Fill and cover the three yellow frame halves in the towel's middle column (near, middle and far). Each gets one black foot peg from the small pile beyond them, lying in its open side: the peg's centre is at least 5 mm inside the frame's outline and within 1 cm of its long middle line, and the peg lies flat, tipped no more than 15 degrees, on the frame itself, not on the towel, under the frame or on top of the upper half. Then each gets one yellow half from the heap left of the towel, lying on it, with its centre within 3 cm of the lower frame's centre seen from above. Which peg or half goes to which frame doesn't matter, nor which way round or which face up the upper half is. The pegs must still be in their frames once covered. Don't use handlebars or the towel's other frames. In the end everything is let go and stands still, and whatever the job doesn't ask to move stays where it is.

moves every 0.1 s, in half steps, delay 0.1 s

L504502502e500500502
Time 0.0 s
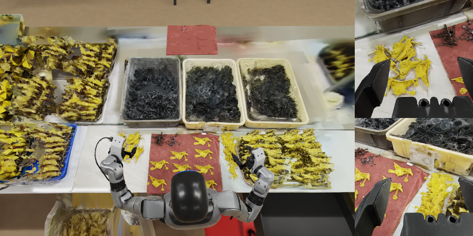C560 R575742348452529583588509547084e577747277 L440744354525558578596498471084e441740288

L511506509498504500500e502500504
L527512516498510500500e503500510
L542516526496516502500e505498516
L557522533496520502500e506498521
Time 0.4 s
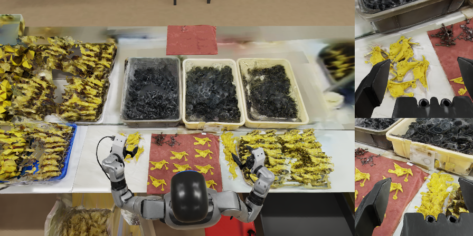C560 R575742348452529583588509547084e577747277 L442745355528559576595497468084e442740289

L569526538496524502500e506496525
L581532537494526501500e508496527
L593536539494528501500e509494531
L601540535494530501500e513494533
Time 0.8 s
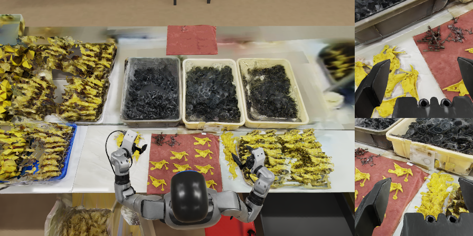C560 R575742348452529583588509547084e577747277 L454750362537562570589497455084e443740294

L606542530494530501500e513492533
L608544524492528501500e515490535
L607546518490524501500e515488535
L602548509490522501500e517488536
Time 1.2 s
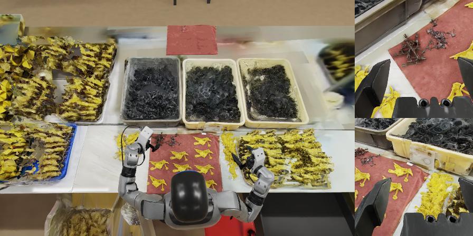C560 R575742348452529583588509547084e577747277 L472758367547566559581496441084e445738300

L592548502490518503500e515486533
L582548499490514505500e517486534
L573548497489510507500e517484532
L559548493489506509500e517484530
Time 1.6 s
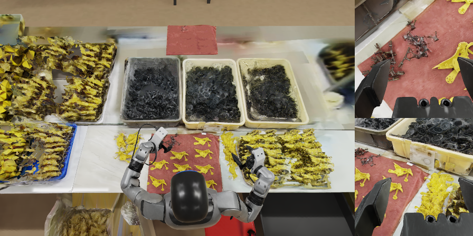C560 R575742348452529583588509547084e577747277 L487768367549571550574495433084e448736305

L545546492489502511500e516484528
L533542493491498511500e514484525
L522536496493496511500e512484521
L514530497495496512500e510486519
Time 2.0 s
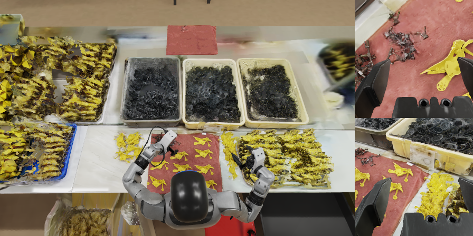C560 R575742348452529583588509547084e577747277 L494777365544578544574496433084e450734310

L508522499495496510500e511488515
L504514500497496508500e507492511
L504502504e505494509
L505494509e503494506
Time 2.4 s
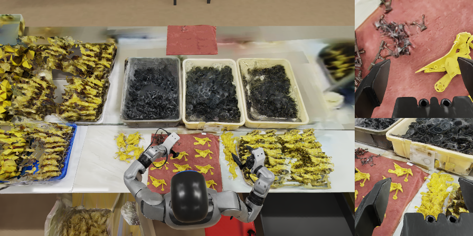C560 R575742348452529583588509547084e577747277 L494782363537583541575499434084e452732312

L505488510
L505486512
L505486512
L505486512
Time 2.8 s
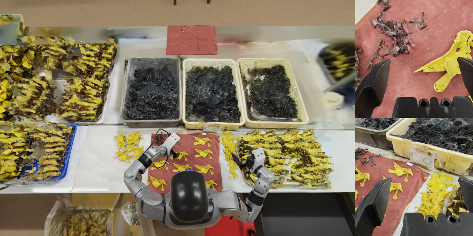C560 R575742348452529583588509547084e577747277 L495783363537584541576499435084e452732312

L503488508
L503490506
L504494504
L502496504
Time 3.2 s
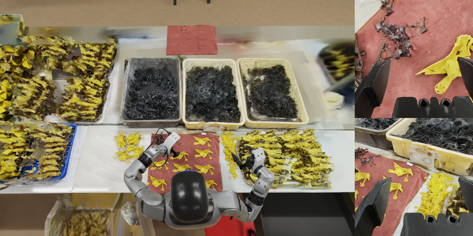C560 R575742348452529583588509547084e577747277 L495782364537583542576499435084e452731312

hold
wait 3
L513504513498486502494
L528508529496474504494
L520508522494478501488
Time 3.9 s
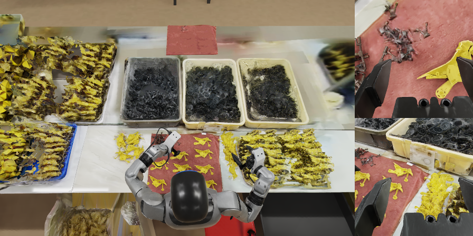C560 R575742348452529583588509547084e577747277 L497781366535583544578500438080e454732313

L506510523494476503488
L508512521495476506488
L516512520496476504488
L503508514496484504488
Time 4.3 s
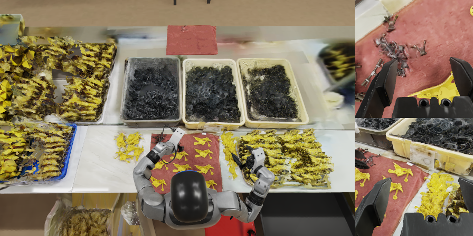C560 R575742348452529583588509547084e577747277 L502783370528584546586499449063e462734317

L499512510496484504488
L501516506496482504488
L504518504496480502488
L500516502496482502488
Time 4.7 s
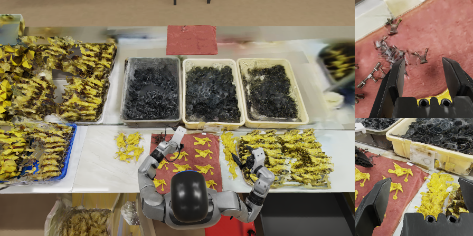C560 R575742348452529583588509547084e577747277 L503784373522585548591500459044e466735318

L498518500496490502488
L498520496498496502488
L498518496498500502488
L501516494500502502491
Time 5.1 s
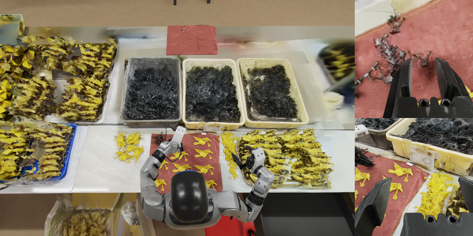C560 R575742348452529583588509547084e577747277 L503786373518586548594499465026e468736318

L501512494500502504488
L500508496500502502489
L500506496500504504491
L498506496500504504493
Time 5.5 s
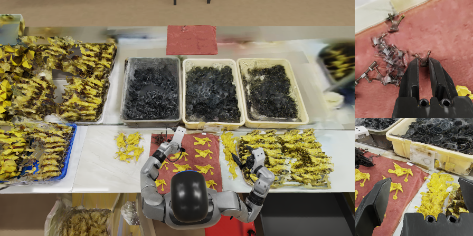C560 R575742348452529583588509547084e577747277 L503787373518586548594499466012e469736318

L498506496500502504495
L500504496500502502495
L500504496498502502504
L500504496
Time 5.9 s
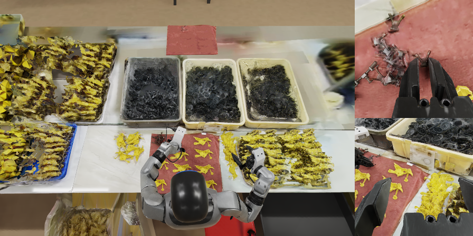C560 R575742348452529583588509547084e577747277 L503787373518586548594500465012e469736318

L498504496
L498504496
L500504496
L498504496
L498504498
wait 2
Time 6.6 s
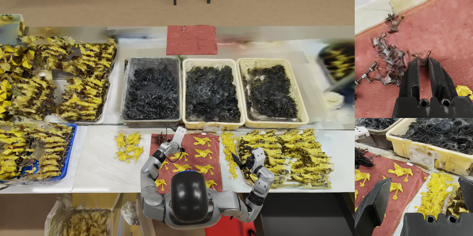C560 R575742348452529583588509547084e577747277 L503787373518586548594500465012e469736318

hold
hold
L500480496
L498458496
L500442476
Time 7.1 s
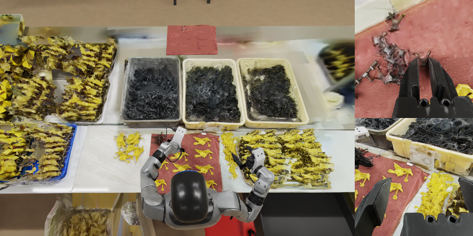C560 R575742348452529583588509547084e577747277 L502787373517586548593501464012e469736318

L503434464505500494500
L506448452507500493500
L508466451507502493500
L506474460507500493500
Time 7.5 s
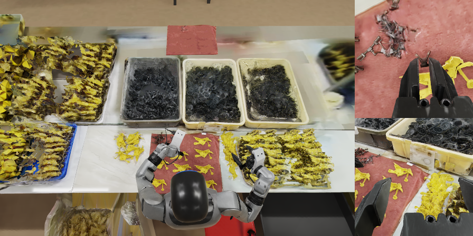C560 R575742348452529583588509547084e577747277 L500782363515588545593502464012e463738315

L505476472509500493500
L506480478507498493500
L503482484507498495500
L503484488505498494500
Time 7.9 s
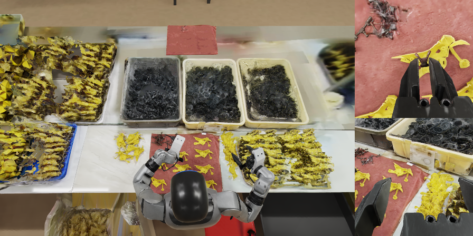C560 R575742348452529583588509547084e577747277 L500781356516588545593502463012e459742310

L503484492505498494500
L503486492505498494500e501516486
L503486492505496494500e501518484
L501486494507496495500
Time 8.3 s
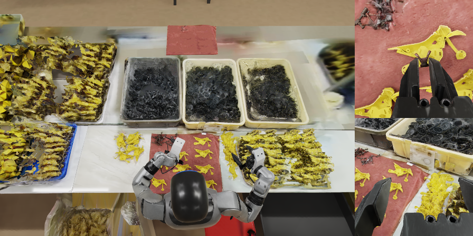C560 R575742348452529583588509547084e577747277 L500781353517588545593501463012e459744308

L498484500506496497500
L500486502506498497500
L501486506505498494500
L503488506505498494500
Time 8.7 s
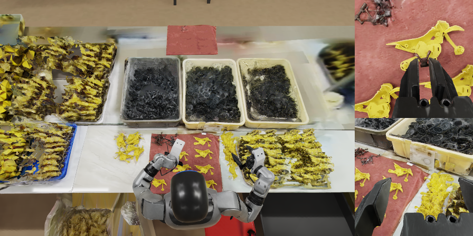C560 R575742348452529583588509547084e577747277 L500781351517587546593502463012e459746306

L503488508504496496500
L501488508504498496500
L501490506
L502494504
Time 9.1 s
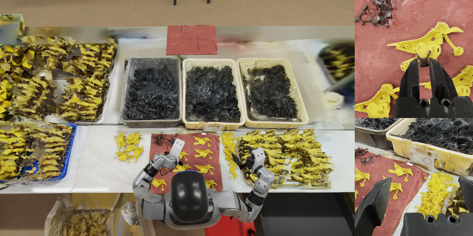C560 R575742348452529583588509547084e577747277 L500780352517587547593501463012e459746306

L504496502
hold
hold
hold
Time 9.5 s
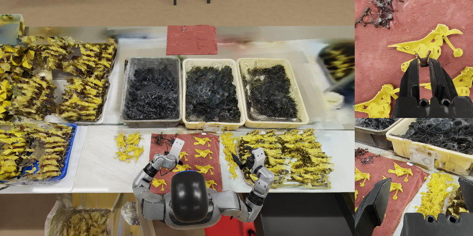C560 R575742348452529583588509547084e577747277 L500780352518586548593501464012e458746306

L503506506
L503512512
L501518514
L499520512
L501518510
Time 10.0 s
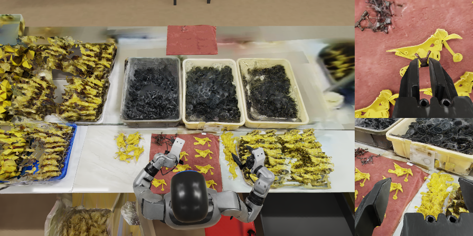C560 R575742348452529583588509547084e577747277 L501781354519586548593500464012e459745306

L499514508
L498514504
L498516500
L498514500
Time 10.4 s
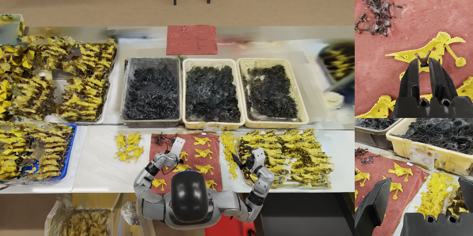C560 R575742348452529583588509547084e577747277 L501783355519586548593500464012e460745307

L498514498
L498512496498498502514
L498510496498498502509
L496508496
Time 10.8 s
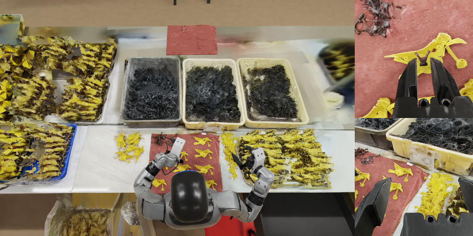C560 R575742348452529583588509547084e577747277 L502784356519585548593500464019e460746307

L496508498
L496508496
L496506498
L498504498
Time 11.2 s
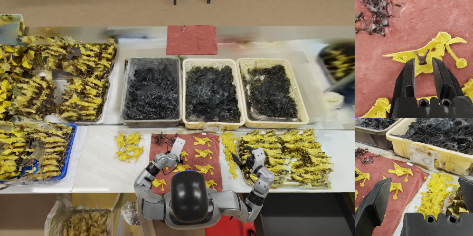C560 R575742348452529583588509547084e577747277 L501784355519586548593500464021e460746307

hold
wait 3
L499484506
L499468512
L499466538507500495500
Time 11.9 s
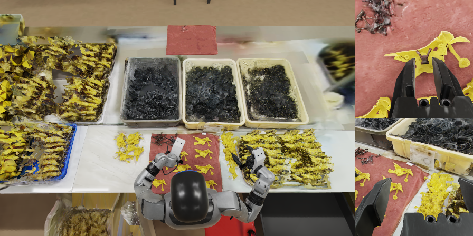C560 R575742348452529583588509547084e577747277 L501784356517586548593501464021e460745307

L498474564513500491500
L495486552512500495500
L491496557512498497500
L493502560512500495500
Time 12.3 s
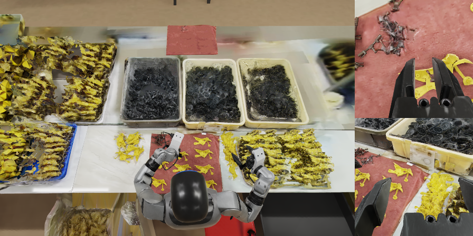C560 R575742348452529583588509547084e577747277 L500780364520583553594500465021e461742311

L490502569512498497500
L493502554510500497500
L496500546508500497500
L496498540510500497500
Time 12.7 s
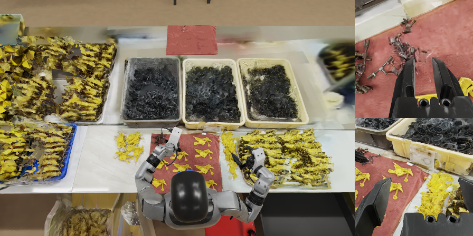C560 R575742348452529583588509547084e577747277 L499781373521579557594500465021e462739314

L497496536510498497500
L497496530508498499500
L500494526506500499500
L500492524506500499500
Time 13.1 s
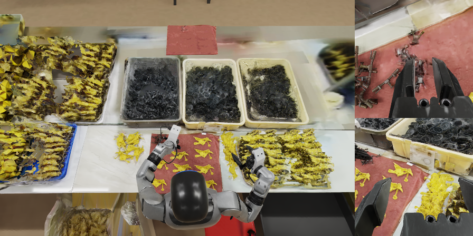C560 R575742348452529583588509547084e577747277 L498782378522577560594500467021e464738315

L498494522506500499500
L500492522506502499500
L500492520506502499500
L501492514
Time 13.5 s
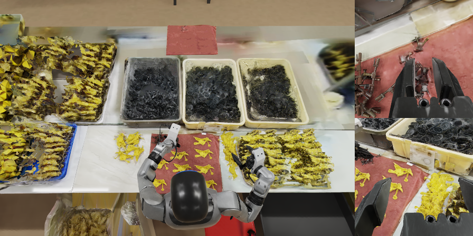C560 R575742348452529583588509547084e577747277 L498783381522575562594500467021e465738316

L503492510
L503490508
L503490506
L503488506
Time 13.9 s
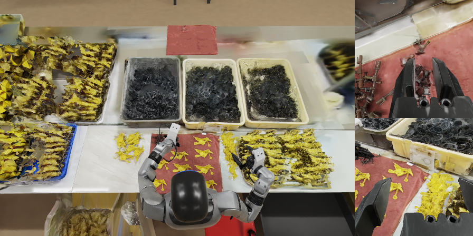C560 R575742348452529583588509547084e577747277 L497783382523575562594499467021e466737316

L503488506
L502492504
L502496502
L502496500
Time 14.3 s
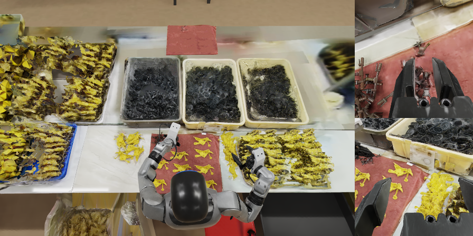C560 R575742348452529583588509547084e577747277 L498782383523574563594500466021e466737317

hold
hold
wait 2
L505506512496496502500
L508512521494494501500
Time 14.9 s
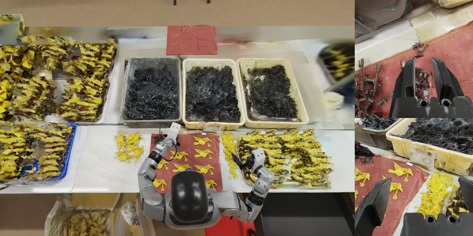C560 R575742348452529583588509547084e577747277 L498781383523574563594500466021e466737317

L502520522494492503500
L491526513491492505500
L491526507493494505500
L490524505493494505500
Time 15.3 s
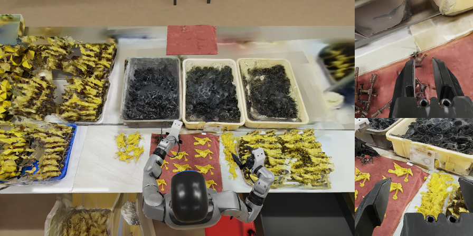C560 R575742348452529583588509547084e577747277 L500783386521576561595499469021e473734320

L492520503496496504500
L492518501
L492520499
L496516500
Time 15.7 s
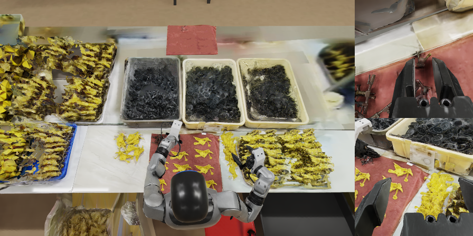C560 R575742348452529583588509547084e577747277 L500786387519578560596499471021e477733321

L496512500
L496506500500500504494
L496506500500500504494
L496506498500500504490
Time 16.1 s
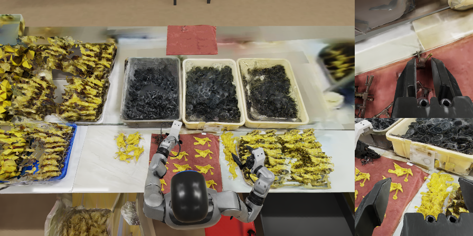C560 R575742348452529583588509547084e577747277 L500787387519578560596499472018e478733321

L496506500500500504491
L498504498498500502493
L496504498498500502495
L498504498498500500495
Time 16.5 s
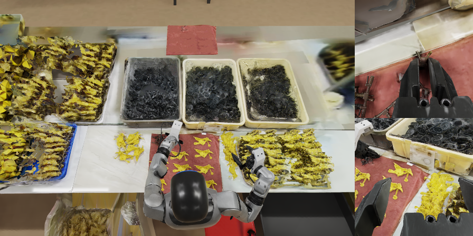C560 R575742348452529583588509547084e577747277 L500788387518578560596500472012e479733321

L498504498498500500504
L498504498
hold
hold
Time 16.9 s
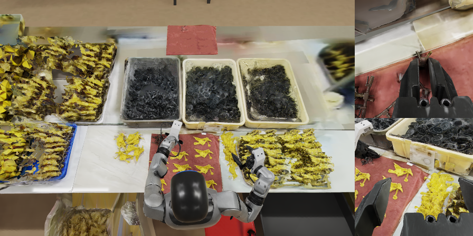C560 R575742348452529583588509547084e577747277 L499788387518578560596500471012e478732321

hold
L498480498
L500456498
L511434469500508498500
L525420444503516494500
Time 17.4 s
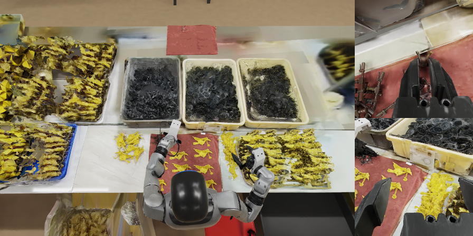C560 R575742348452529583588509547084e577747277 L496785386515580559596503472012e474733320

L531438424503520492500
L537458421505518490500
L531476420505514490500
L523476448507510493500
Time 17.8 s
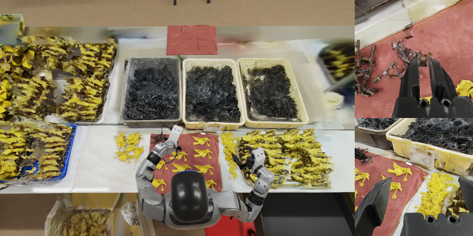C560 R575742348452529583588509547084e577747277 L498780372520581556593502463012e462738314

L519478449507510493500
L515484441505508492500
L515488425503510492500
L515482447505508492500
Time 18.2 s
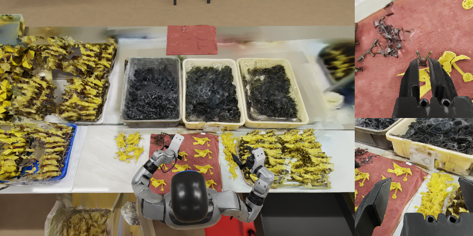C560 R575742348452529583588509547084e577747277 L500780360524580555590502457012e458743308

L513484449505508492500
L511490441505508492500
L512492433505508494500
L513488445505508494500
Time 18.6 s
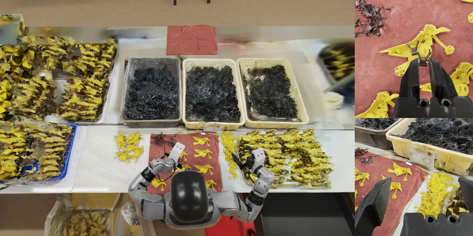C560 R575742348452529583588509547084e577747277 L502780349528580553588501452012e454746301

L512486457505506494500
L507492463503506494500
L509494465501506494500
L508494473503504494500
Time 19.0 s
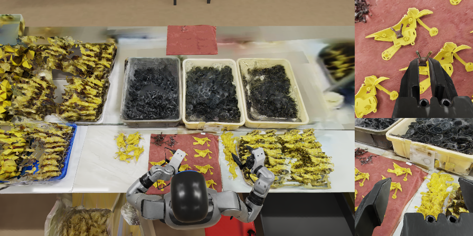C560 R575742348452529583588509547084e577747277 L503780341531579553586501448012e452748296

L508492479503502494500
L504494482
L503494484502500496500
L503494484502502496500
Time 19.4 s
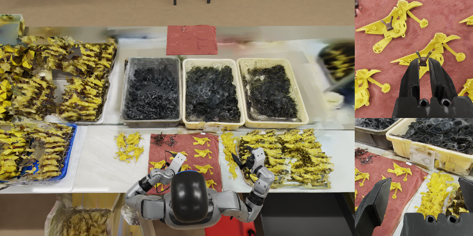C560 R575742348452529583588509547084e577747277 L503780336533579552584500446012e451748293

L503494484
L503496488
L503494492
L502494498
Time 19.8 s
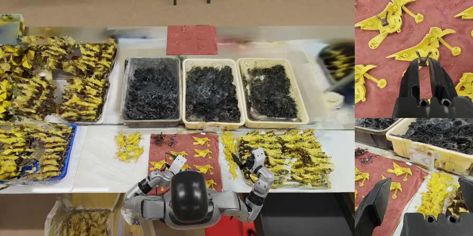C560 R575742348452529583588509547084e577747277 L504780334534579552583501445012e451748291

L502494498
L502496498
L502496498
L502496500
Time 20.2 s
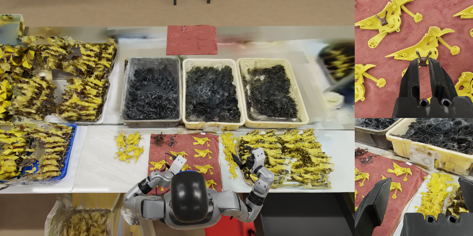C560 R575742348452529583588509547084e577747277 L504780334534578552583500445012e450749291

L500496502
hold
hold
hold
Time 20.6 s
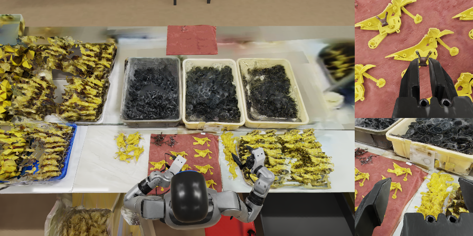C560 R575742348452529583588509547084e577747277 L504780334535578552584500445012e450749291

hold
L502508504
L501514508
L501520508
L501522506
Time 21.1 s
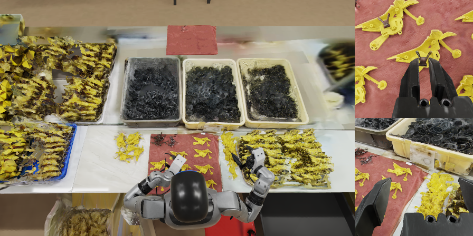C560 R575742348452529583588509547084e577747277 L504780335534577553584500446012e451749291

L504520504
L504518502
L502516500
L502514498
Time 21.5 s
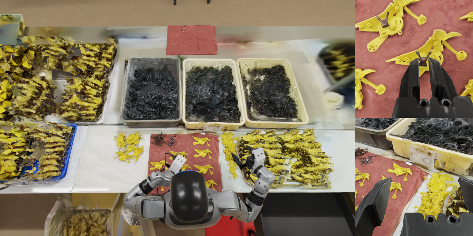C560 R575742348452529583588509547084e577747277 L504783336534577553584500446012e451749291

L502512498
L500508498498502502514
L500506498498502502509
L502504496
